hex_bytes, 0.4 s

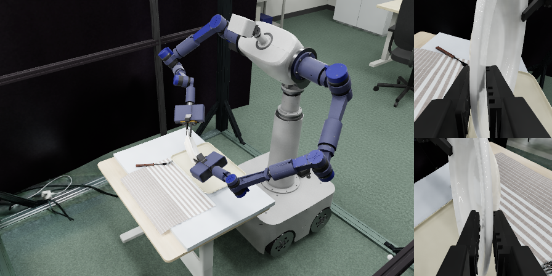R -91 1068 1597, -3 62 -79, -98 12 13, 8. L -48 1101 1430, -52 26 81, 76 -29 58, 8. Camera 1302, 0 56 83, 100 0 0

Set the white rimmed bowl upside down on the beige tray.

7D38277D16ABA68577FFF8DC80A80D916835B8FFFF
